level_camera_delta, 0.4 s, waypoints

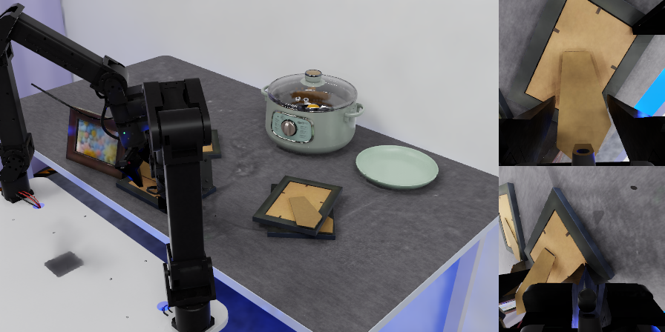R -166 748 1122, -6 78 62, 11 62 -78, 0. L -242 733 1212, 20 98 -3, -19 1 -98, 70. Camera 772, 0 50 86, 100 -1 0

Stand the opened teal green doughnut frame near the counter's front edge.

R502506494496499499500 L506498500498501491460
